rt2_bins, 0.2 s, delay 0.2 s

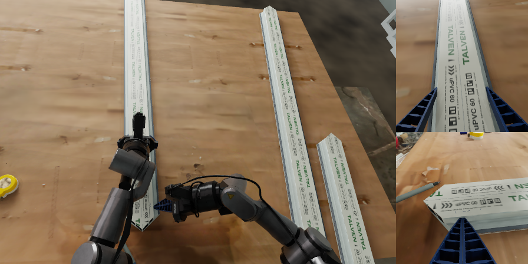R 420 180 36, 3 83 -56, 100 -3 0, 0. L 694 245 40, 78 -1 -63, -3 -100 -2, 80. Camera 145 203 941, 53 -18 -83, -9 -98 15

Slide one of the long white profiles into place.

0 128 128 128 128 128 128 255 127 120 127 128 129 125 161
